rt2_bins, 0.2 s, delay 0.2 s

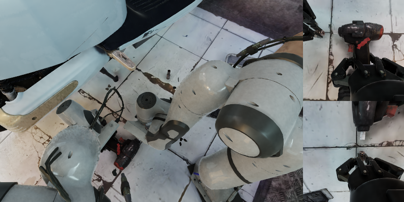R 308 -103 30, 2 1 -100, 83 56 2, 22. L 281 94 39, -33 -25 -91, -59 81 -1, 56. Camera 52 -30 963, 38 -14 -92, -35 -94 0

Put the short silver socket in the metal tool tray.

0 128 128 128 130 129 129 255 132 122 128 129 125 133 209
